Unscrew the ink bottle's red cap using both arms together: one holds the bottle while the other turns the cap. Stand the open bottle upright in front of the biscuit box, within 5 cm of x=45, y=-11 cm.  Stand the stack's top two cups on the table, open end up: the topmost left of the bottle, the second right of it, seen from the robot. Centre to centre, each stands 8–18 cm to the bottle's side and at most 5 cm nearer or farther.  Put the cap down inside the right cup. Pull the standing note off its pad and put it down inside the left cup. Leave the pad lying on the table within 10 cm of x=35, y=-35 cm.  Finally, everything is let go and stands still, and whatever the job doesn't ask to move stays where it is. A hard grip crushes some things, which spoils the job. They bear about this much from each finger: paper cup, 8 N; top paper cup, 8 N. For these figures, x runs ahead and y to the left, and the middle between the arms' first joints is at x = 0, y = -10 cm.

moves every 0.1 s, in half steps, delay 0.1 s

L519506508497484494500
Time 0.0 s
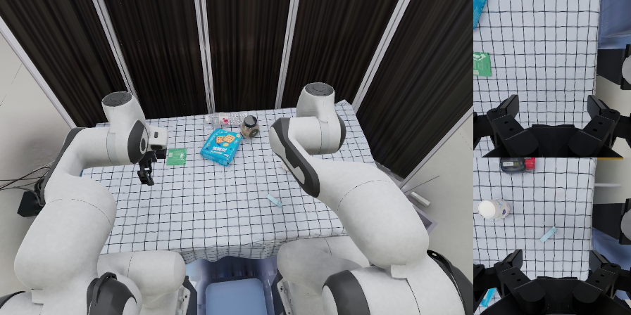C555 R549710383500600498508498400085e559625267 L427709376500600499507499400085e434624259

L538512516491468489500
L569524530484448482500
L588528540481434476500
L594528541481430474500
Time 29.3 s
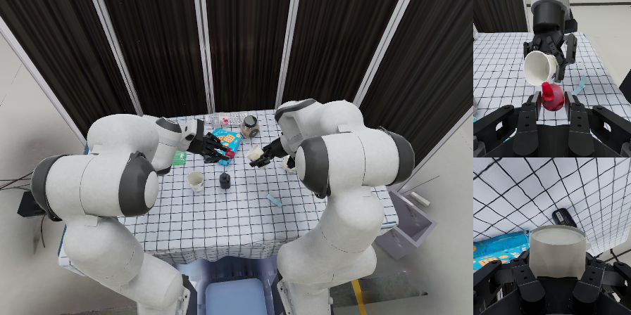C555 R513747413427569500471470409055e555621328 L488728409585553502503500400030e434619314

R474508479543448479500
R483506486530464485500
R491504491517480490500
R500502496509490495500
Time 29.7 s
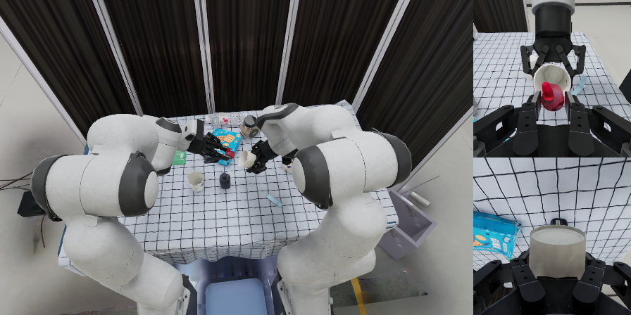C555 R508749410437578498498496400055e553620325 L488728409585553502503500400030e434619314

hold
hold
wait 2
L512508499
L522516499
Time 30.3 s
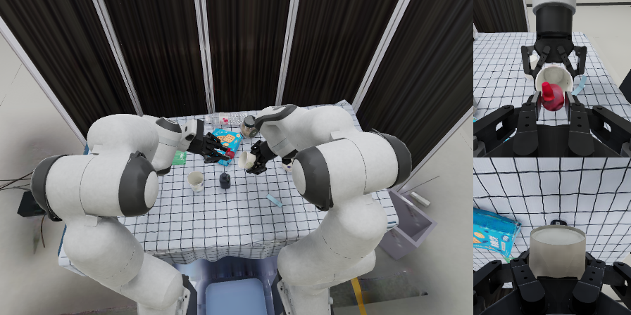C555 R508749410439579498503500400055e552620324 L489728409585553502503500400030e435619315

L538528500
L544534501500500498490
L542528501
L534524502
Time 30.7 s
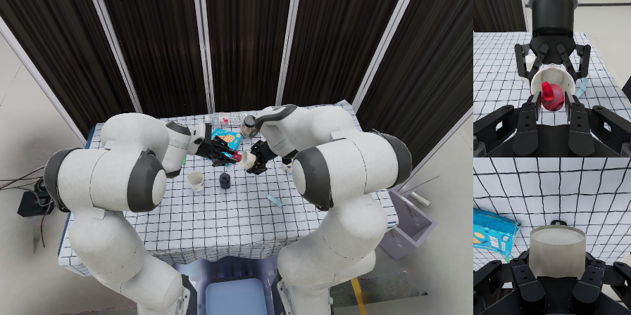C555 R508749410439579498503500400055e552620324 L496733409585552502503499400030e438621318

L526514503
L524512501
L518510500500500500514
L512506501502500500505
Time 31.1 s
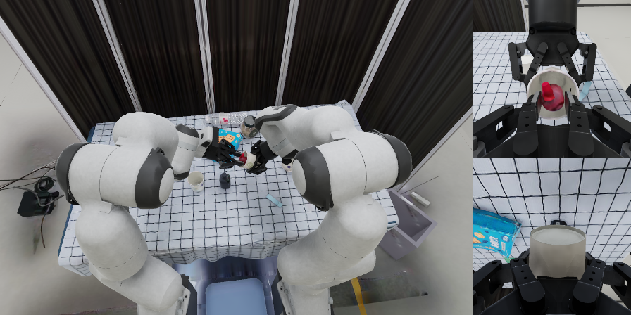C555 R508749410439579498503500400055e552620324 L502737409585552502503499400030e440622321

L504502502502500500505
hold
hold
hold
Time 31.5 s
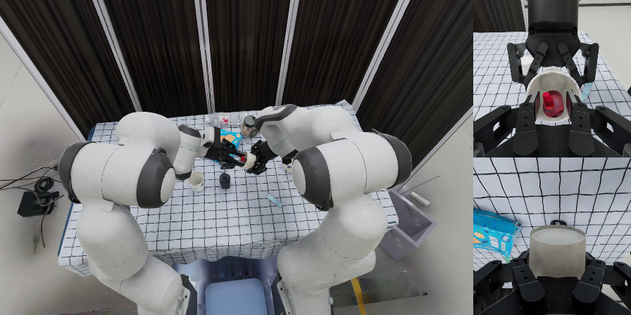C555 R508749409439579498503500400055e552620324 L503737409585552502503500400034e441622322

hold
L484492500
L468482498
L445468490499498506500
L436462481497498510500
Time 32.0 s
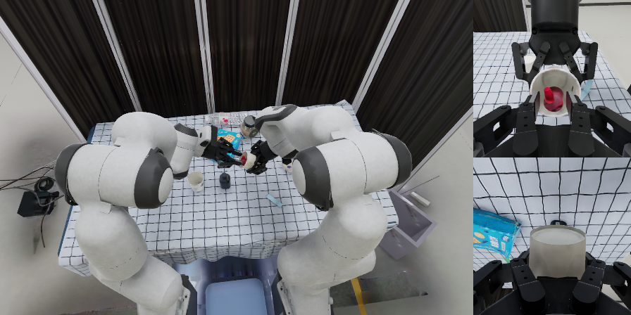C555 R508749409439579498503500400055e552620324 L499735409585553503503500400034e439621319

R490510501500502514500 L450474458497496530500
R482518502501504528500 L469490440495494548500
R475532507501508544500 L488498428495492558500
R473536511500508548500 L488498426495492558500
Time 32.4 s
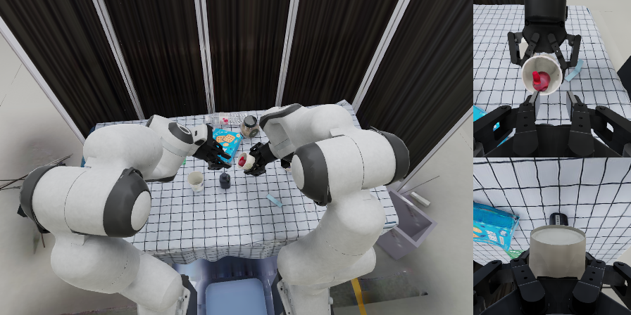C555 R506750409431573499501500400055e553620327 L489731403573569504506499400034e433617306

R471536511503508547500 L484504450497492542500
R473540509503508541500 L488502468499494528500
R479546508503506530500 L491502489499498512500
R487556507502502520500 L494502497
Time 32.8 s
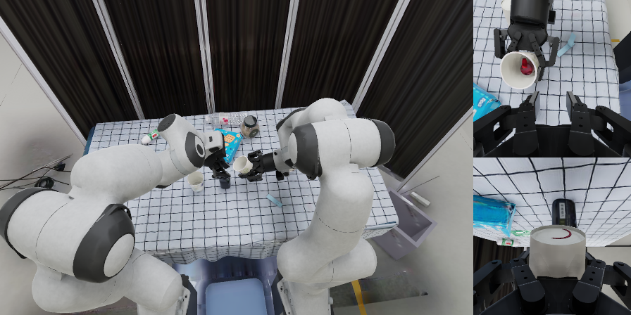C555 R500759410410543505495500400055e554629345 L488731391547588505512500401034e430617291

R493562507501500508500
R497562506
R500550504
R500540504
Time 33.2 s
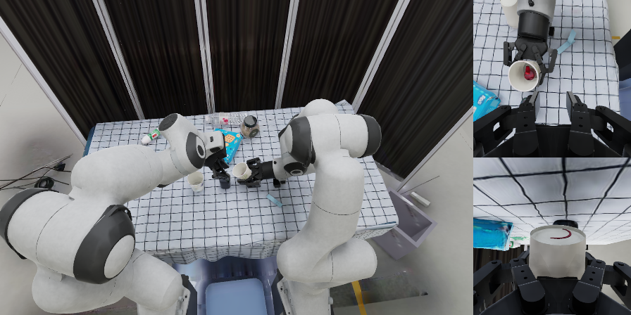C555 R499771410407538505495499400055e555638357 L488731391546589505512500401034e430617291

R502528504
R504522502500502496500
R510516501501502492500
R514512502501500490500
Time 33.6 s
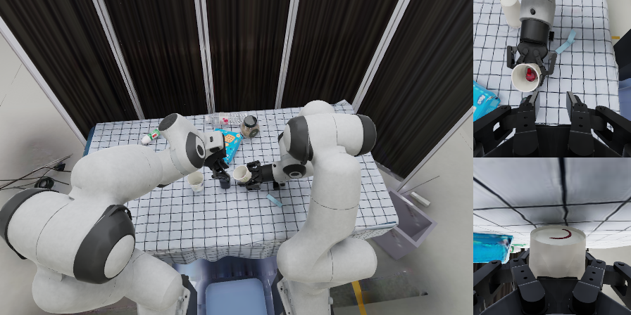C555 R499776411408539505494500400055e555641361 L488731391546589505512500401034e430617291

R518512498499500492500
R520514498499500492500
R523514497499500492500
R518512498499500492500
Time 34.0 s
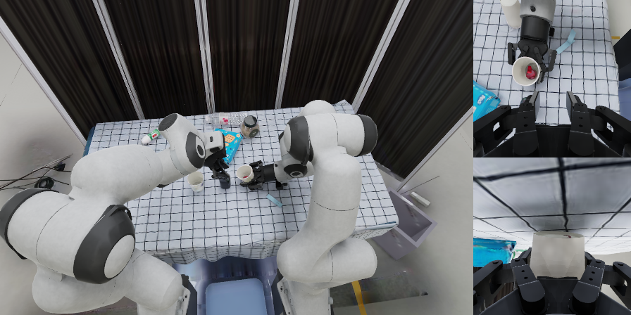C555 R503777411410543506494500400055e555641360 L487731391546588505512500401034e430617291

R516510498499500494500
R518510498
R514510498500500496530
R510508499500500498530
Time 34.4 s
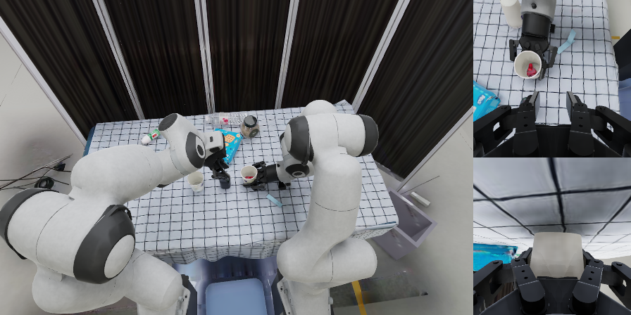C555 R506779410411546505494500400056e555640360 L487731391546588505512500401034e430617291

R504506498500500498527
R502504500500500498519
R502504500500500498510
hold
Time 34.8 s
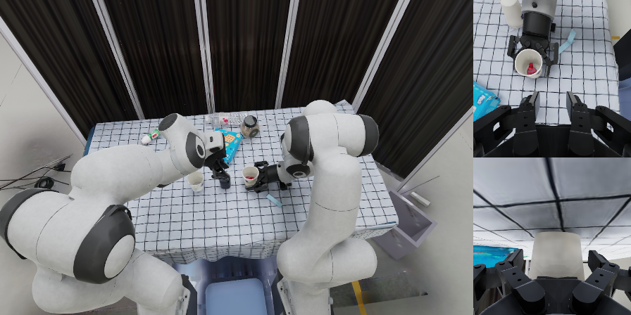C555 R507779410412547506493500400084e555640360 L487731391546588505512500401034e430617291

hold
hold
hold
hold
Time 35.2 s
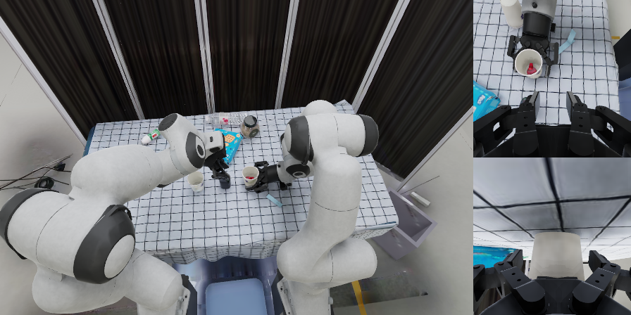C555 R507779410412547506494500400084e555640360 L487731391546588505512500401034e430617291

hold
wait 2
R514492500
R529484497
R553466494
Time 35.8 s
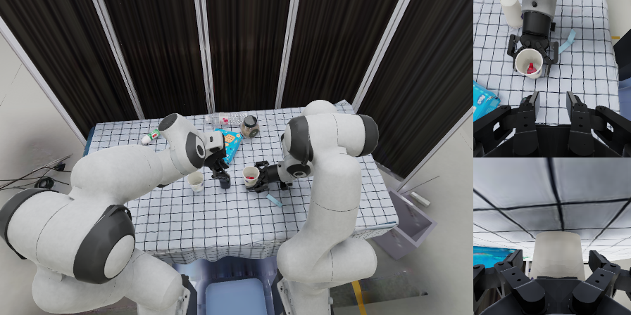C555 R508779410412548506493500400084e556639359 L487731391546588505512500401034e430617291

R565454491
R565432493
R555416492
R548410485500490498500 L525508493498490502500
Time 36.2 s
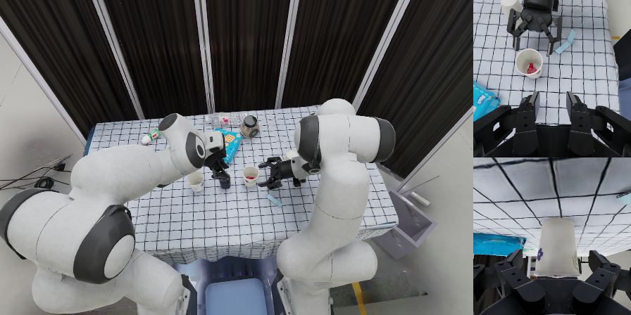C555 R521768410412547506493500400084e560633352 L487731391546588505512500401034e430617291

R549414477500482496500 L552516486497478506500
R559448462499464490460 L596530475497462512500
R566476451500450484460 L618540469494452513500
R562502451500448482460 L626542468494450513500
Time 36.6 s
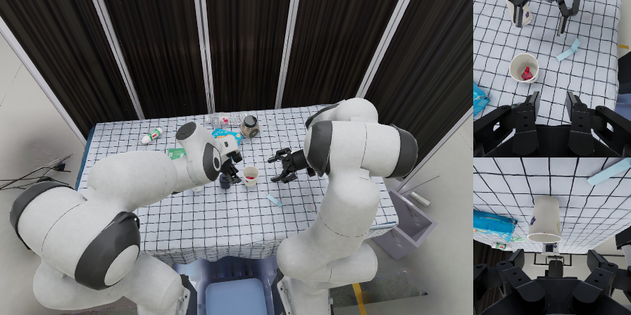C555 R532753404415552490513502401077e562626340 L501735387540591511532497405034e434617292

R555508456502452484460 L603534480496456514500
R531508471499474492460 L570522490497468510500
R514526482498486496460 L564520489497470510500
R503524490500492498460 L562520487497474508500
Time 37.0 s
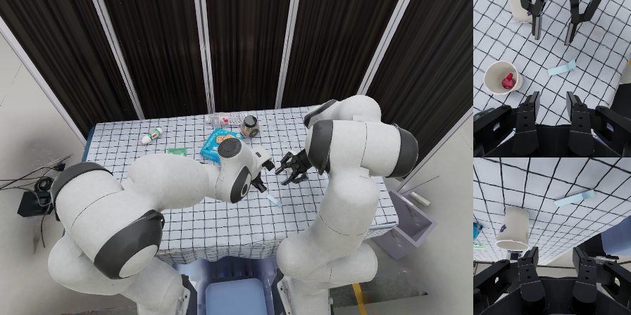C555 R541755397426560469539501408041e563627341 L520741382529594518557498418034e443618299

R506540485501488494464 L564520487497474508500
R505520493500492496472 L562520489497476506500
R495542491500496498481 L559544495499478506500
R487564492500500500490 L556564502499480506500
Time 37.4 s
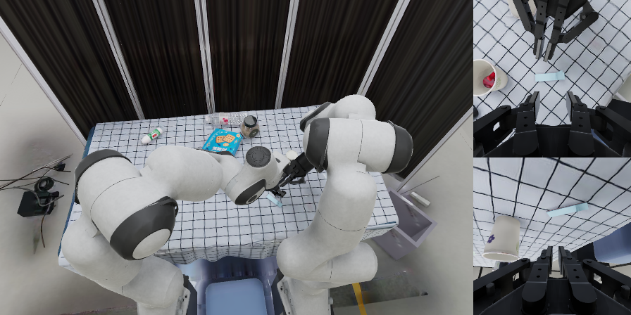C555 R542761394430562465545500411006e563629345 L532746378521596520572499430034e448620308

R485564492 L539568511500490504500
R491542495 L522550515
R498506504 L503516512
hold
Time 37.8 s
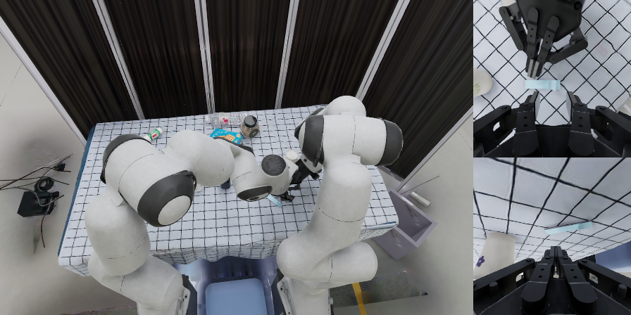C555 R539771393430562465545500411001e562633351 L538757380517596521576500435034e454625322

L504500496
hold
hold
hold
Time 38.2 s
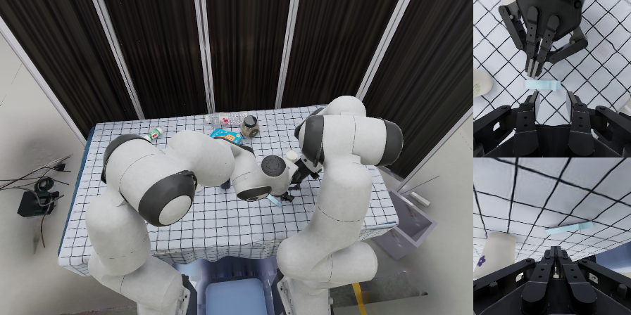C555 R539771393430562465545500411001e562633351 L539758380517596521576500435034e454625322

hold
hold
R492510497 L504514504
R483520492 L505528507
R469534486 L509546511
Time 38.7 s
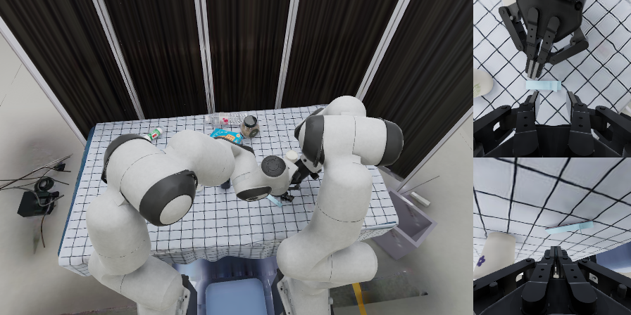C555 R538772393430562465545500410001e562633352 L539759380517596521576501435034e455626323

R463542486 L511552513
R477536491 L509544513
R492526497 L509534509
R502514502 L505520507500500498466
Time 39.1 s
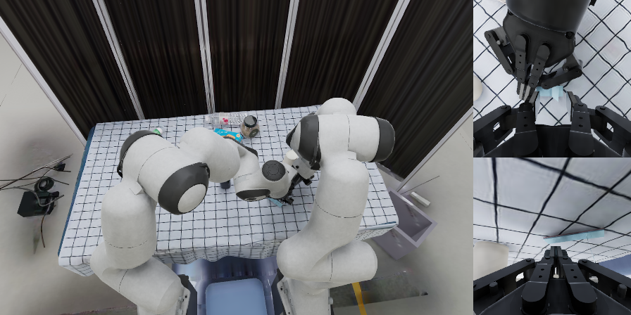C555 R533779390430562464545499411001e560636355 L540769382517596521576500435034e459631330

R502510504 L506514505500500498466
R500508502 L502506502500500500469
R498504502 L504502498500500500478
R498504502 L511502493498502500487
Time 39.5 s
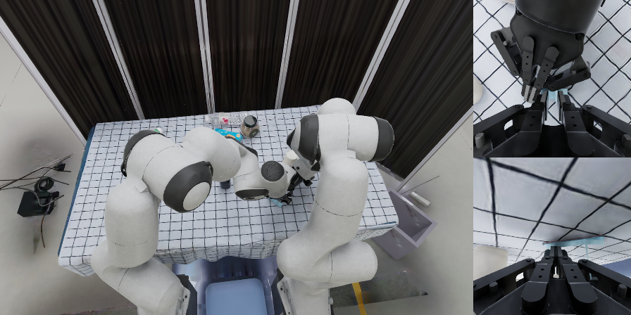C555 R533780390430562465545500411001e561637356 L539770384517596521576501435008e461632331

R496504502 L507500495
R498504500
hold
hold
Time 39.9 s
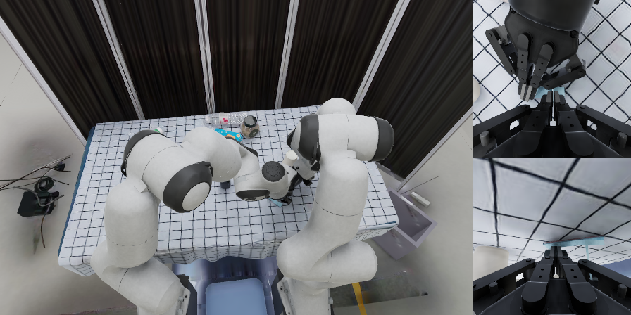C555 R533780390430562465545500410002e561637356 L540770383517596521576500435002e461632331

hold
hold
hold
hold
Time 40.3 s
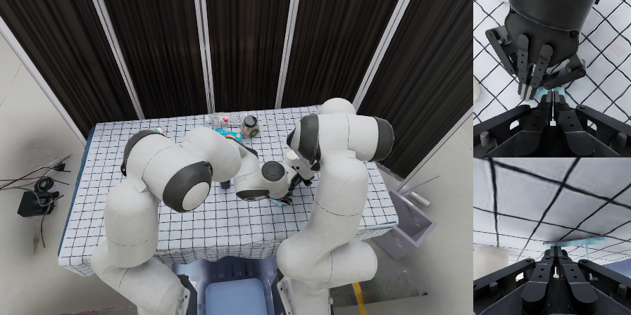C555 R533780390430562465545500410002e561637356 L540770383517596520576500435002e460632331

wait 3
L502494500
L502488500
L502466500
L500446500
R502486500 L486420502
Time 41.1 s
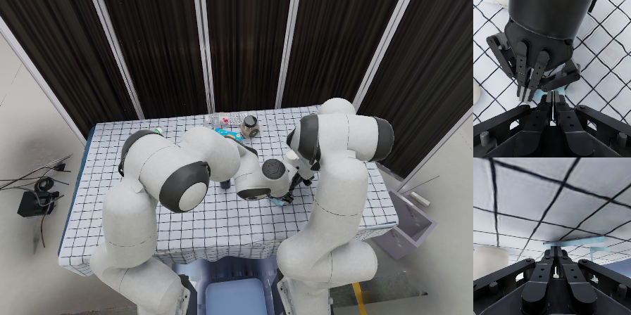C555 R533780390430562465545500410002e561636356 L541766383519596520575499434002e458630329

R504468502 L477404507
R523426511 L452394517
R545398515 L431396520
R562384525 L399436521498500504499
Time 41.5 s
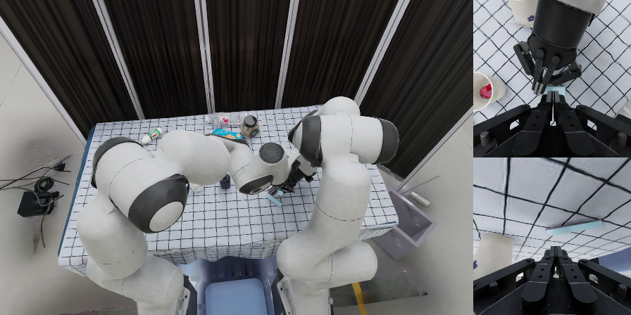C555 R535771392430562465545500411002e561633351 L536746386518596521576500435002e450622316

R565392526 L385466523496500504499
R565406528498498502540 L370496523493500505499
R565412530498500502540 L366500527493500505499
R552436522498500500540 L366502525493500505499
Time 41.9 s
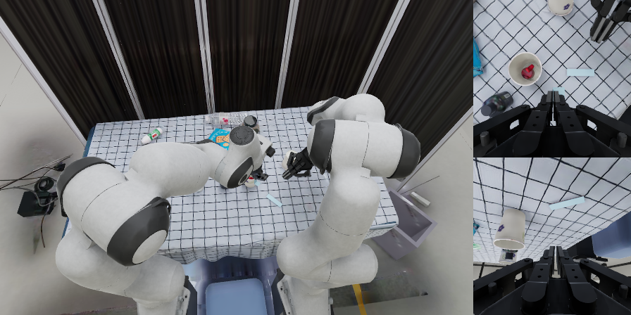C555 R548750399429562465544500410009e564626340 L511740392516597518576500435002e444618302

R535458510500498500540 L368502525493500505499
R510484499500498500540 L366502525493500505499
R504494498500500500540 L366500525493500507499
R504496496500500500540 L368500523493500505499
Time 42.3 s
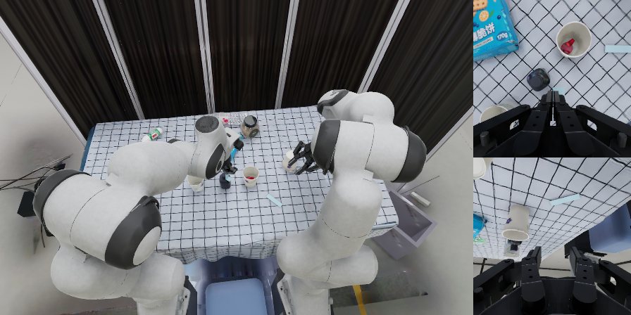C555 R553743401430562465545500411042e566626339 L483740398512598513576500435002e440617298

R504496498500500500538 L368500523493500505499
R504496498500500500530 L379508522493500505499
R504496498500500500521 L389512519493500505499
R504496498500500500513 L440530511
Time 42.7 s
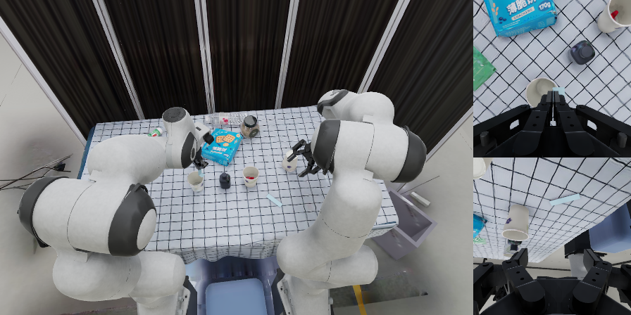C555 R553743401429561465545500411076e566626339 L457741403509599509576499435002e436617299

R504496498500500500505 L480540502
R504496496 L506528497
R502498498 L500506496
L494494497
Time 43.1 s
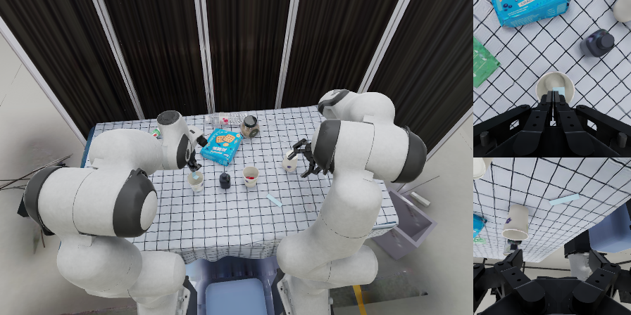C555 R554742401429562465545500411085e566625338 L452747405508599508576499435002e436617305

L496496496
L496500496
L496500496
L496500496
L496500496
L498500498
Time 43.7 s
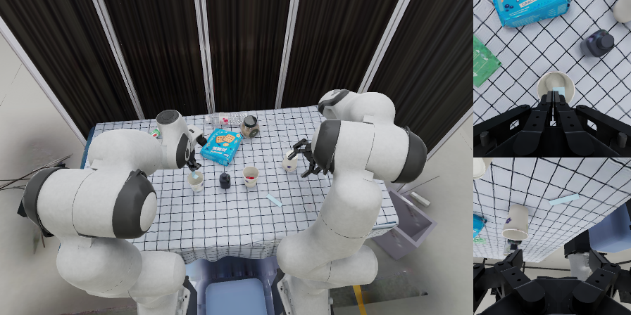C555 R554742401429561465545500411085e566625338 L452747405508599508576499435002e436617305

L498498498
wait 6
L502522500
L502544500
L502572502
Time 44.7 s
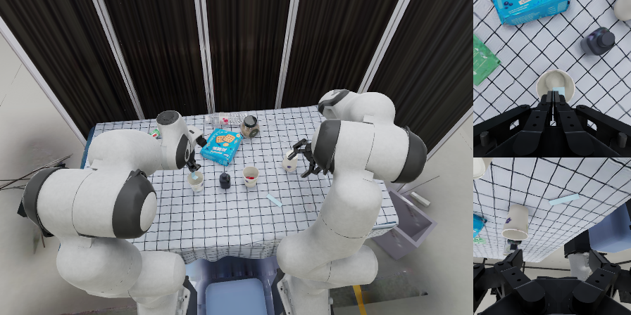C555 R554742401429561465545500411085e566625338 L452749404508599508576499435002e436618306

L502582504
L502572504
L502558504
L502532504502500502514
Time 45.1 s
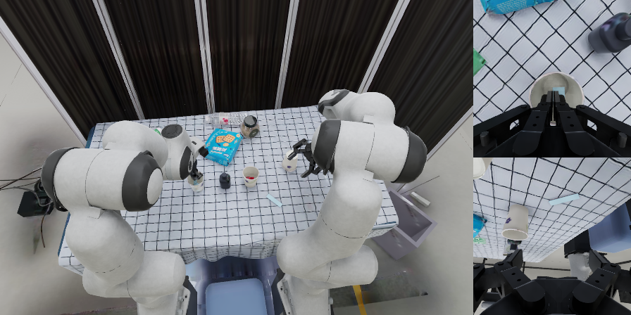C555 R554742401429561465545500411085e566625338 L452764404508599507576499435002e435621319

L502520504502500502508
L502508502500500500505
L500504502
hold
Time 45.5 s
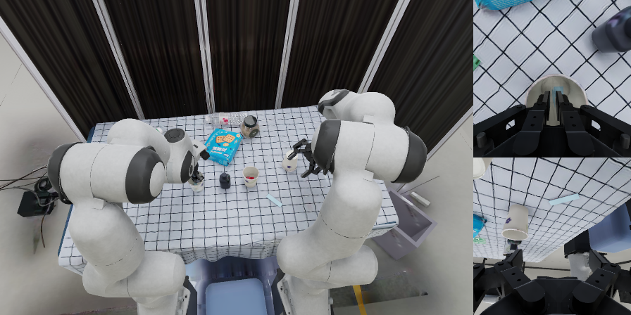C555 R554742401429561465545500411085e566625338 L452768404507599508576500435009e435622323

hold
hold
hold
L500486500
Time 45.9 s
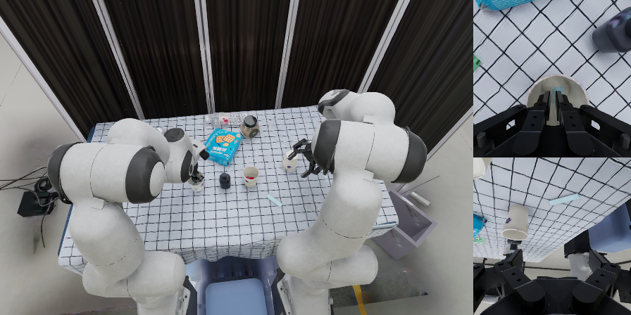C555 R554742401429561465545500411085e566625338 L452768404507599508576500435009e435622323

L500470500
L500444500
L500430498
L500420498500500500540
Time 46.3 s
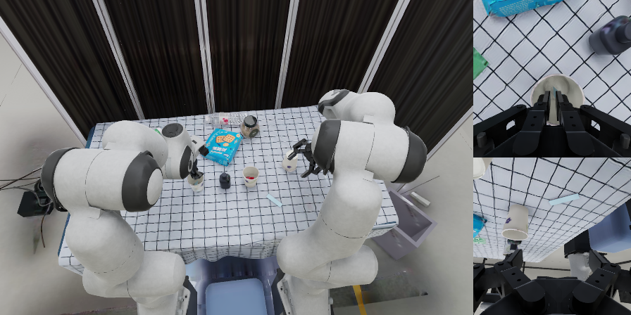C555 R554742401429561465545500411085e566625338 L452760405507599508576500435009e435620316

L500416496500500500540
L500418496500500500540
L498422498500500500540
L498446498500500500540
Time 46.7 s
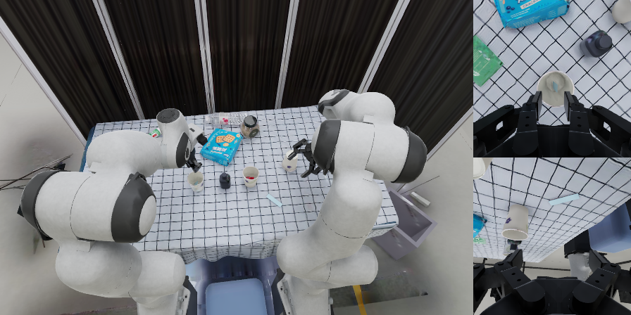C555 R554742401429561465545500411085e566625338 L452743405507599509576500435034e436617302

L498468498498500500540
L500490498498500500538
L500496500500500500530
L498500500500500500521
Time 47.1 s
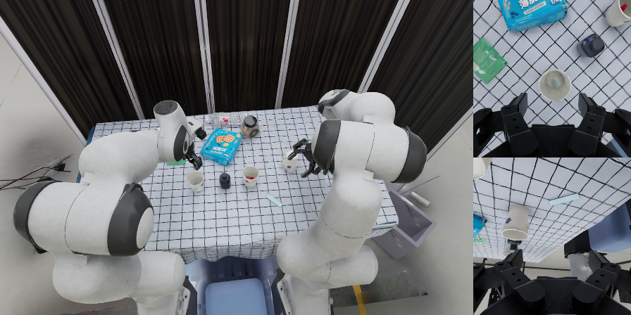C555 R554742401429561465545500411085e566625338 L452737404507599508576500435069e436617297

L498502498500500500512
hold
hold
hold
